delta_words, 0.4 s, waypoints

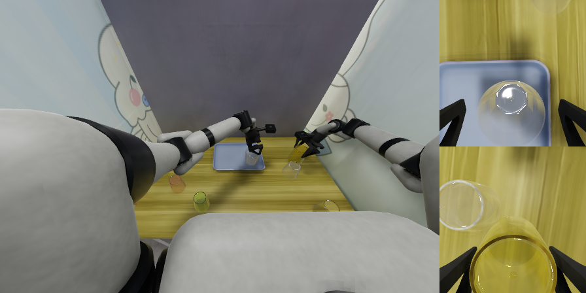R 410 518 457, -40 92 -6, -15 0 99, 66. L 186 494 473, 45 89 -2, -4 0 -100, 89. Base. Camera 626, -2 72 70, 100 2 0

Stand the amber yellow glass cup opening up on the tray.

R left 30 up 87 away 9 tipnear 3 cw 4 tipleft 4 close 40 L left 57 up 40 away 16 tipnear 10 ccw 11 tipright 17 open 1 B500500499
